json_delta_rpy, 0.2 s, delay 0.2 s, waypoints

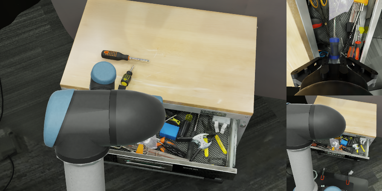R 509 277 -26, 5 19 -98, -100 4 -5, 32. Camera -178 -24 1294, 51 10 -86, 19 -98 0

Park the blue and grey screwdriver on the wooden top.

{"arm": {"position": {"x": 6.5, "y": -38.4, "z": 104.4}, "rotation": {"roll": -7.9, "pitch": -0.1, "yaw": 1.9}, "grip": 0.00}}
